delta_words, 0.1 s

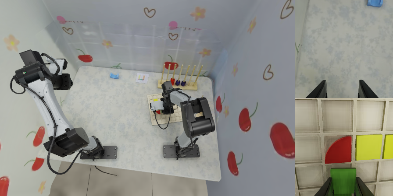R 97 892 423, -15 98 11, -15 -13 98, 24. L -384 589 422, -2 86 51, 100 1 2, 34. Camera 914, -1 87 50, 100 1 0

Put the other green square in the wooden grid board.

R left 5 up 2 near 6 tipnear 1 close 6 L right 0 tipaway 0 close 1
